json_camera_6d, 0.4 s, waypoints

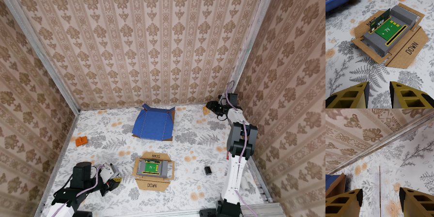R 327 -6 1062, -42 -11 90, 77 47 42, 45. L -221 336 751, 65 7 76, 59 59 -55, 26. Camera 896, -1 -67 -74
{"right": {"position": [0.327, -0.006, 1.062], "rotation": [0.468, -0.876, 0.118, 0.775, 0.471, 0.421], "gripper": 0.045}, "left": {"position": [-0.221, 0.336, 0.751], "rotation": [0.487, -0.803, -0.343, 0.587, 0.592, -0.553], "gripper": 0.026}}

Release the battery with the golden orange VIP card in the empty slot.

{"right": {"position": [0.324, -0.003, 1.062], "rotation": [0.463, -0.876, 0.133, 0.768, 0.472, 0.433], "gripper": 0.045}, "left": {"position": [-0.221, 0.336, 0.751], "rotation": [0.489, -0.803, -0.341, 0.589, 0.592, -0.550], "gripper": 0.026}}
